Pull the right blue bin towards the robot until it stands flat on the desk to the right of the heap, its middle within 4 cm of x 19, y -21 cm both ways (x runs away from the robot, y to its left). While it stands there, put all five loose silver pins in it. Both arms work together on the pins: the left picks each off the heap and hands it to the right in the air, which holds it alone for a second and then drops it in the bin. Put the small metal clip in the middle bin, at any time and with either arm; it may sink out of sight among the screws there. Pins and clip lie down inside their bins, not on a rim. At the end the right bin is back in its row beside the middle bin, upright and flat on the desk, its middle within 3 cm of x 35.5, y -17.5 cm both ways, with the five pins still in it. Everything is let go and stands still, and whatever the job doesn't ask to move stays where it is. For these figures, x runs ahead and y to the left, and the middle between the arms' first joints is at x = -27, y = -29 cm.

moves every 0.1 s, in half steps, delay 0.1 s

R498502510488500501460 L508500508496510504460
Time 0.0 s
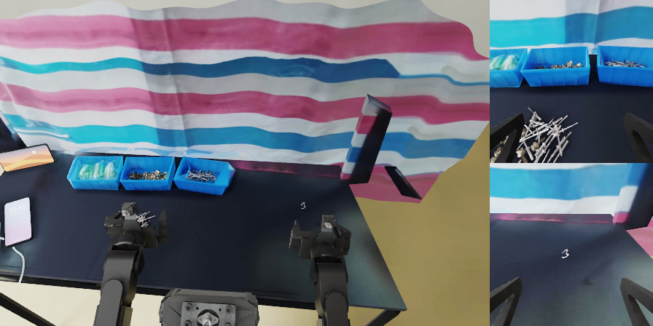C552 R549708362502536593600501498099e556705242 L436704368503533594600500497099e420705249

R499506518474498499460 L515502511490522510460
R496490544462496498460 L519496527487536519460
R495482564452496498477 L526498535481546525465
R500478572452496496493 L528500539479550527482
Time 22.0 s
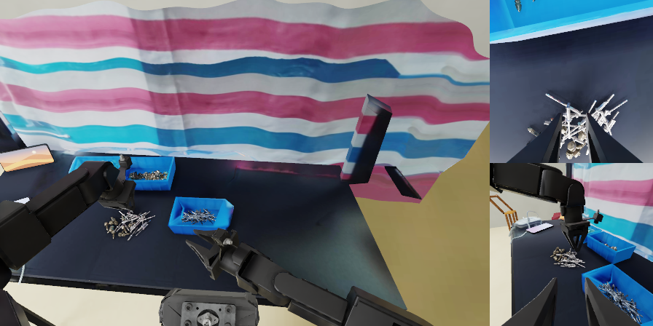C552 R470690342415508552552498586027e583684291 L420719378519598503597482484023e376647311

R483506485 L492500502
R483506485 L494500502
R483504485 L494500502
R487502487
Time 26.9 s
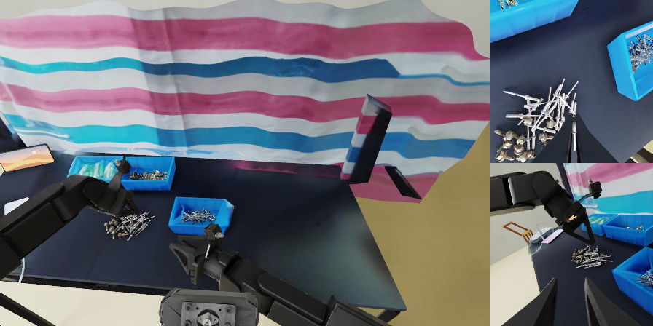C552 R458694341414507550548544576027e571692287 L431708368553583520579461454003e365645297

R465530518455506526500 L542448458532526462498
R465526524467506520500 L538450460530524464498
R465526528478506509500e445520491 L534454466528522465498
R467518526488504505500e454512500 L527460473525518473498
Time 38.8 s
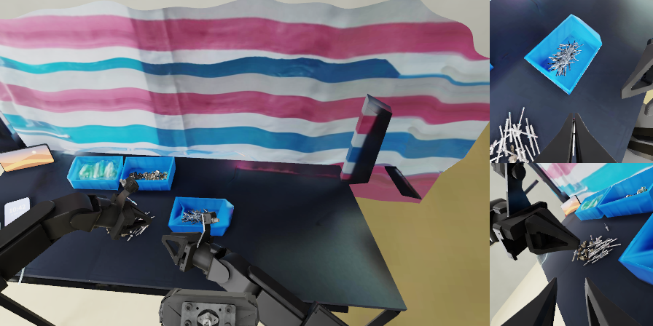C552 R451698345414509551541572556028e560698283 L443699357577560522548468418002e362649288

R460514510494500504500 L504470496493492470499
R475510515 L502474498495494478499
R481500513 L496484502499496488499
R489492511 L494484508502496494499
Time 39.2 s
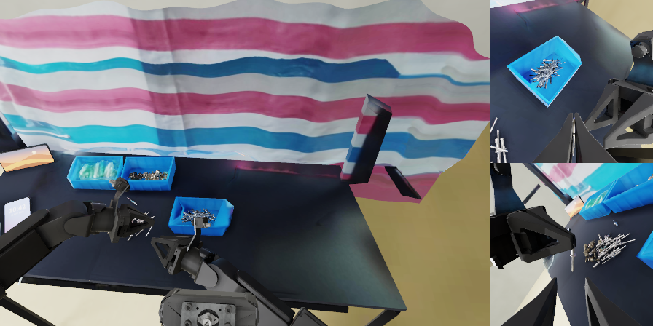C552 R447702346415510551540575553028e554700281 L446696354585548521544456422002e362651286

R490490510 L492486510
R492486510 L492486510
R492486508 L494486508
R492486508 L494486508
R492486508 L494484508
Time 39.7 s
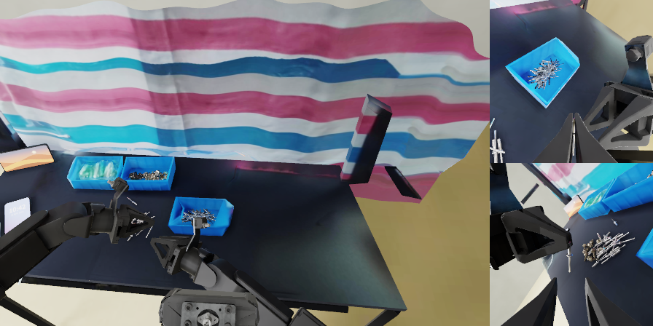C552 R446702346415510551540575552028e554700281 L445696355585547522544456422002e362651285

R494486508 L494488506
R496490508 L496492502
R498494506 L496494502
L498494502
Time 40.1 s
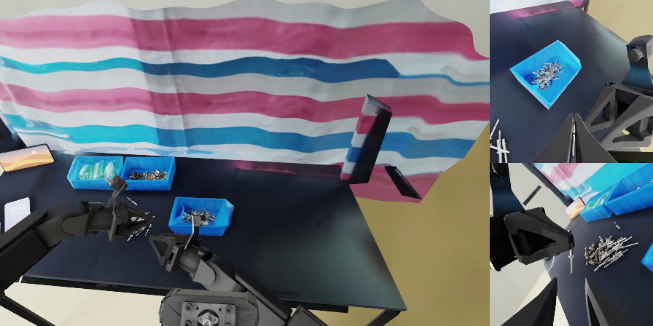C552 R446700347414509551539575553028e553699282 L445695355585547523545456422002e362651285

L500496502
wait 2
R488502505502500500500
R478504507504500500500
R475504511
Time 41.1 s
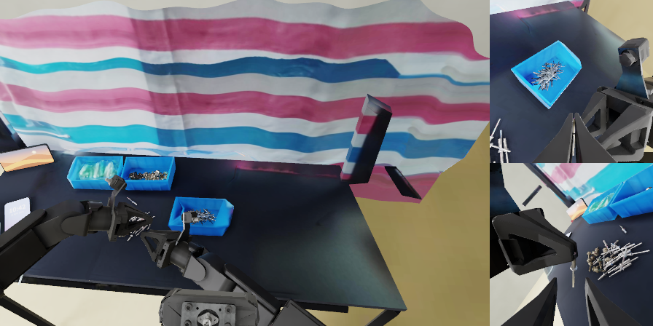C552 R440701350414507551539574555028e548699286 L445695355585547523545456422002e362651285

R496504504
hold
hold
hold
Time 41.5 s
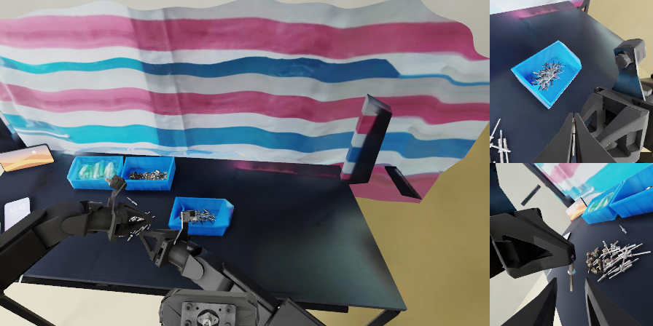C552 R439701350414508551539574555028e547698286 L445695355585547523545456422002e362651285

hold
R500498500502500498473
R500498500502500498473
R500498500500500500486
hold
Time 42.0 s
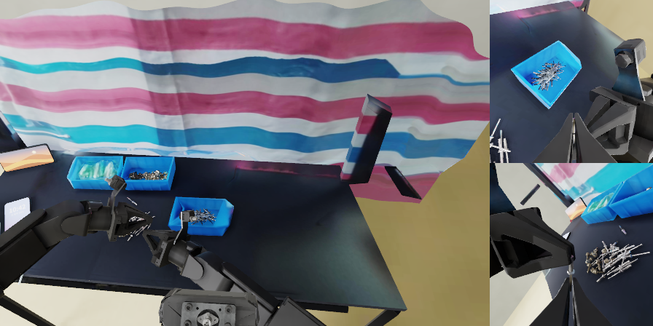C552 R439702350415508551540573555003e547698286 L444695355585547523545456422002e362651285

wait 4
L500500498500500500521
L498500498500500500521
L484490495500500500515
L472482493
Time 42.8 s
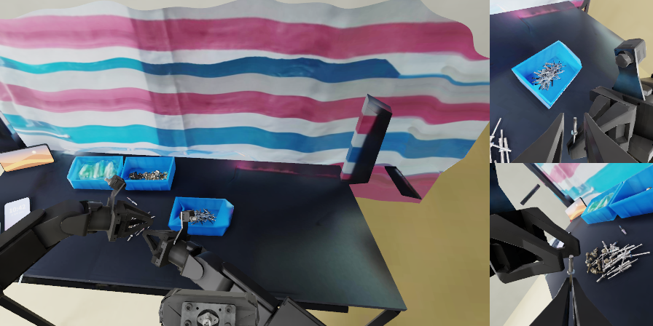C552 R439702350415508551540573555003e547698287 L444694355586546523545456422021e361650285

R514500507502500492498 L466490498500502508500
R527498517503498484498 L470500503499502514500
R551488530511496471498 L477518519495506530500
R578492542512498461498 L473530531494508546500
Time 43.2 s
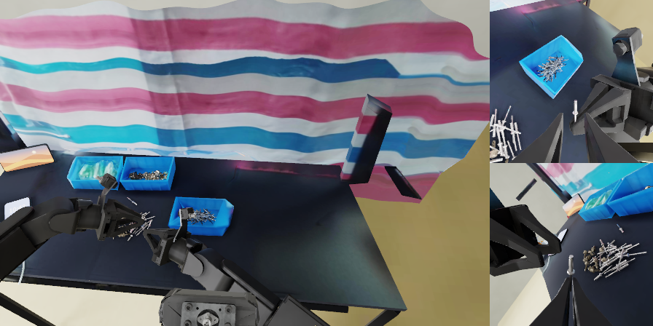C552 R441701352415517549547568557003e550696290 L437694355580557519548460422021e360646285

R590498546512498459498 L476536543497508552500
R582496540514496459498 L486546541493512552500
R572502537512496465498 L494546540490512551500
R570506535511496471498 L488546545493510552500
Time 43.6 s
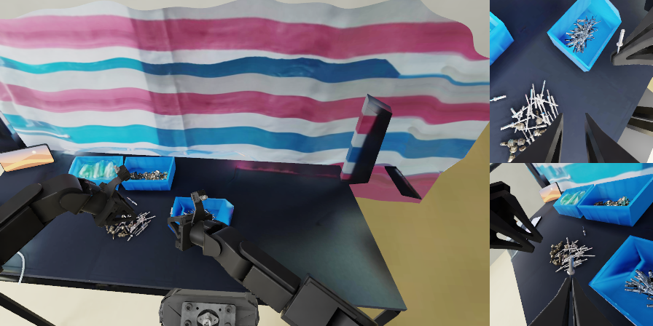C552 R456701361421536549561549563003e560689298 L431701363551585512555479419021e364645295

R570522533509498470498 L484546541493510554500
R572526535507500470498 L486548543491510555500
R566526533507500474498 L492548536490510547500
R566528535507500474498 L495548530492508538500
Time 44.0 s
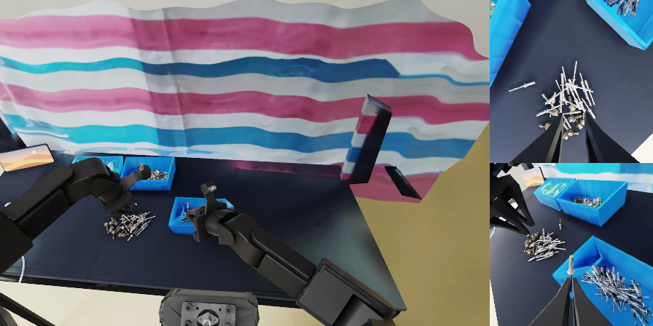C552 R466703366427547549567533567003e567683303 L426709371515599506553497416021e372646306

R561532529503500476498 L495546516495502522500
R555528527503502480498 L500542506496500506500
R543520520503502486498 L498536500e511496513
R533518512502502490498 L500534498e511492513
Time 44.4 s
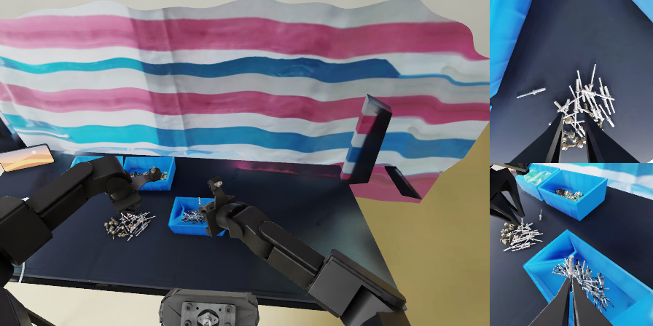C552 R473707370432554550569524568003e571680305 L425716373506600504553500415021e377646312

R526516509500502492498 L500524498
R522512507 L502512504
R522510507 L504510502
R522510507 L506510502
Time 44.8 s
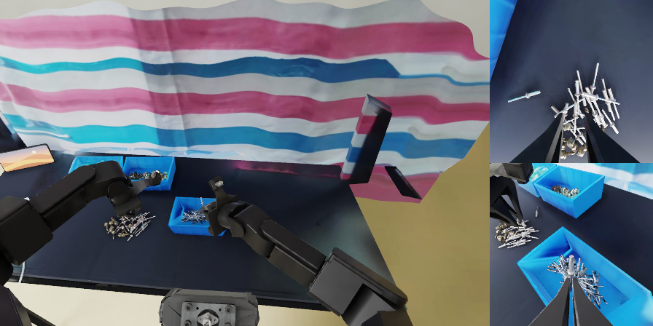C552 R473707370433555550570523568003e572679306 L424718373505600503553500415021e377646313

R522510507 L506508502
R516508505 L506508500
R506504504 L508508500
L508508500
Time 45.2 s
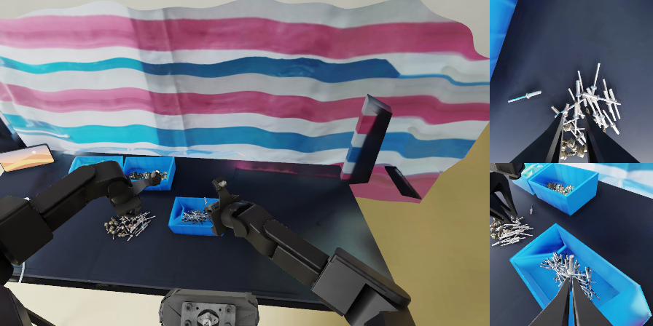C552 R476708371435557550571522567003e573679306 L424719373505600503553500415021e377646313

L506504502
hold
hold
hold
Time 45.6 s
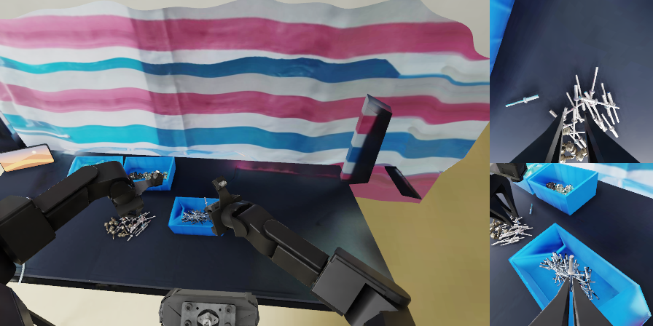C552 R476709371435557550571521567003e573678306 L425719373505600503552500415021e378646313

hold
R500500500500500500526 L500504498
R500500500500500500526 L502506498
R500500500500500500520 L502510498
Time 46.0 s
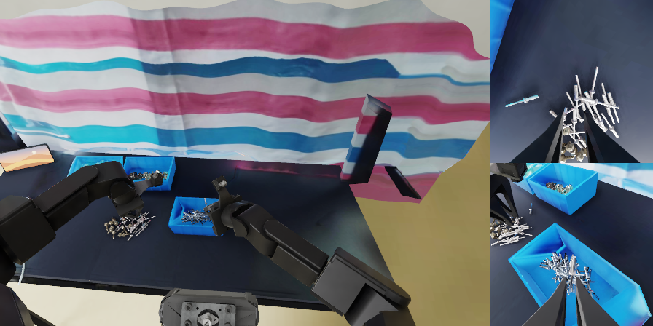C552 R476709371435557550571521567024e573678306 L425719373505600503552500415021e378646313

L502514498
L500516498
L500518496
L498516496
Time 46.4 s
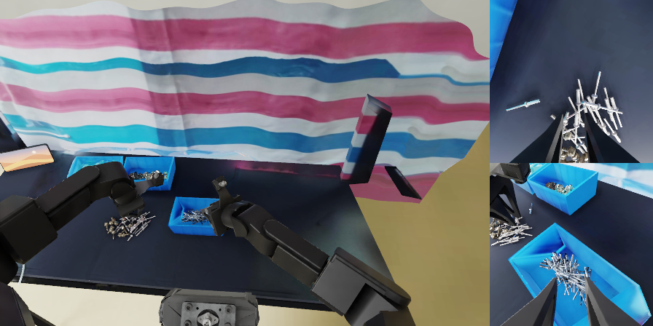C552 R476709371435557550571521567028e573678306 L426720374505600504553501415021e379646314

L500518492e502494504
L500514492e500494504
L496506494
L496500500
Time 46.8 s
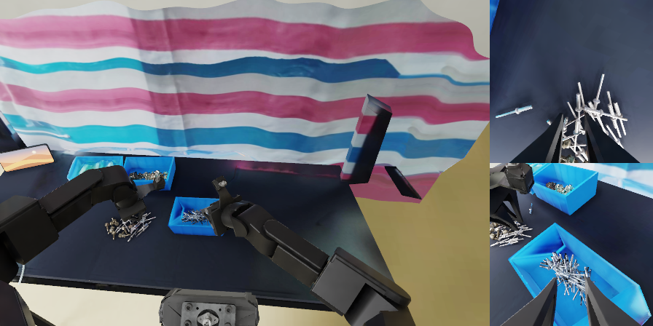C552 R476709371435557550571521567028e573678306 L426723373505600503552500415021e379646315

L496500500
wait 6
L498498498
L498496498
L502496500
hold
L500496500
hold
hold
L500496500
L500494500
L500494500
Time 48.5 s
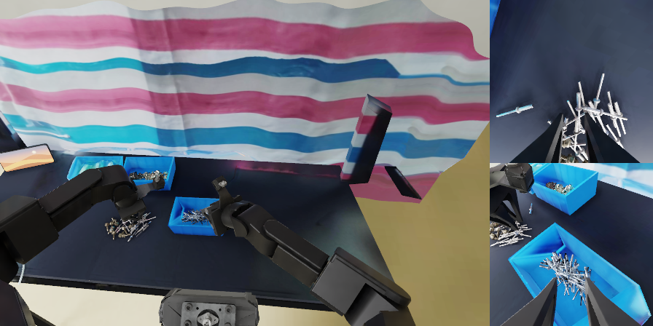C552 R476709371435557550571521567028e573678306 L426723373505600502552500415021e379646315

hold
hold
hold
hold
hold
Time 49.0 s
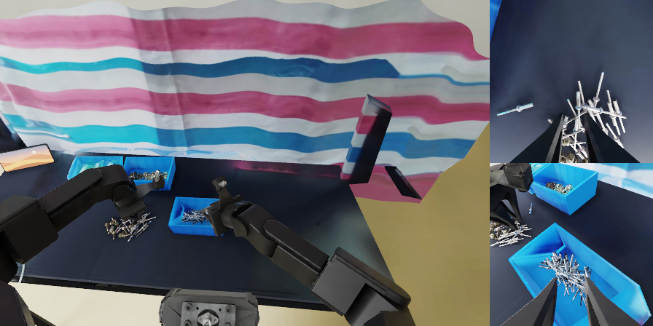C552 R476709371435557550571521567028e573678306 L426723373505600503552500415021e379646315

hold
L500500500
L500502500
L498504500500500500479
L498502500500500500479
L498502500500500500492
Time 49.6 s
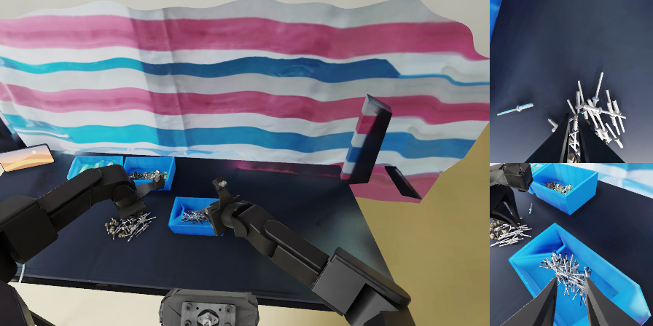C552 R476709371435557550571521567028e573678306 L426722373505600503552500415002e379646315

hold
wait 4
L500490500
L500478500
L502464498
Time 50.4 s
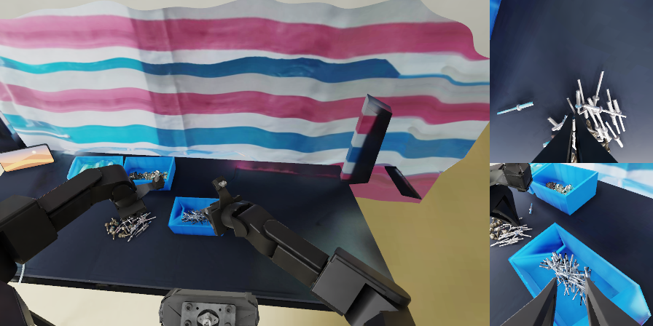C552 R476709371435557550571521567028e573678306 L425721372504600501553499415002e378645314

L508456500
R492490490500500506500 L518460495505500486498
R483482479498500510500 L524466493507496474498
R462470450497500522500 L523466479506492462498e462488462
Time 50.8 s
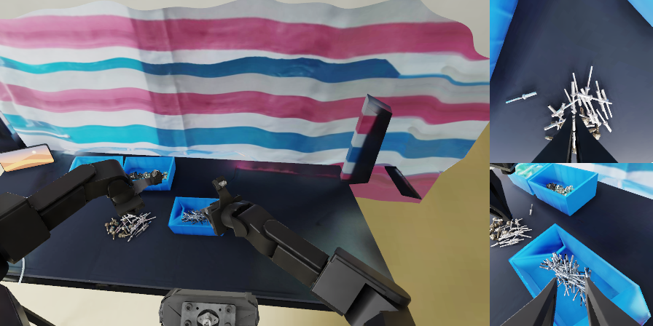C552 R475707371434555551571522567028e573680304 L427714372513599505554497416002e374643311

R440458425494500534500 L530468464506492452498e458494450
R425476400488500547500 L530466458506492452498
R417494390487498557500 L536464458505492448498
R413502390485498561500 L540462458507494448498
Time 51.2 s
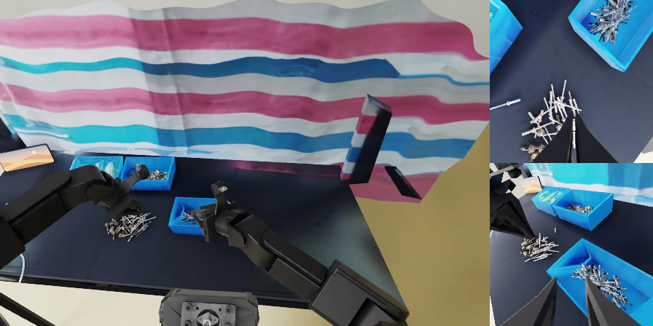C552 R466699360422535552563541566028e570686297 L434706366549586512556479420002e367642302

R421508400485500561500 L536462458507492448498
R424512424486500551500e436562417 L532464458506492450498
R429522449486502537500e431548437 L532468460504494454498
R443522483487504519500 L527474469504494462498
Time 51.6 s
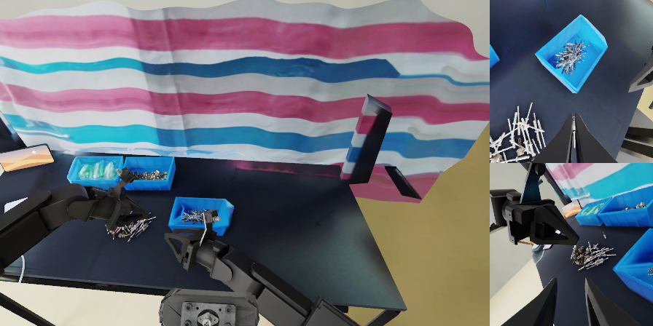C552 R453698347414508551544562565028e562696285 L441698360577561520550463422002e362643293

R454522496490502506500 L523478473503496470498
R468514498492500502500 L515484481501498480498
R474508497494500502500 L511490487501498488498e499516484
R480502495 L508492494502500492498e499514488
